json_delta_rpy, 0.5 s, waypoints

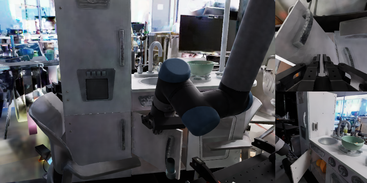R 572 113 156, 54 -19 -82, 33 94 0, 7. Camera -50 518 494, 85 -45 -26, -47 -88 0

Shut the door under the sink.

{"arm": {"position": {"x": 42.1, "y": -99.9, "z": -1.0}, "rotation": {"roll": 0.1, "pitch": 0.2, "yaw": 0.0}}}
